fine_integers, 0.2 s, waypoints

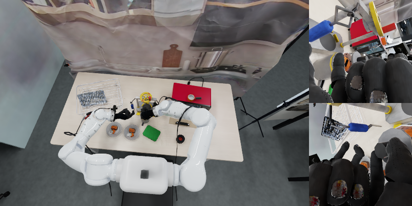R 454 65 169, 46 14 -88, 32 -95 2, 18, tips 0 -140 190, 4 -169 185, -4 -127 90, 6 -125 86, 10 -127 69. L 473 185 167, 88 -21 -43, -23 -97 0, 40, tips -34 133 191, -27 179 185, -11 134 94, -1 132 79, 10 126 67. Camera -47 -36 1305, 46 2 -89, 7 -100 1
45366,6482,16860,-29457,-5003,-7527,1752,-45,-14040,19042,416,-16869,18500,-390,-12699,9014,638,-12528,8577,1028,-12653,6912,47264,18538,16684,25442,-2920,15961,4047,-3409,13287,19122,-2679,17929,18540,-1098,13397,9446,-142,13191,7949,986,12574,6710

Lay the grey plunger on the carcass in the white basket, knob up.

45513,6630,15504,-29448,-5019,-7582,0,-60,-14060,19039,415,-16872,18502,-391,-12699,9013,635,-12529,8573,1038,-12647,6923,47211,18444,16583,25421,-2946,16013,4314,-3367,13299,19124,-2641,17879,18523,-1098,13397,9445,-147,13194,7943,986,12574,6710
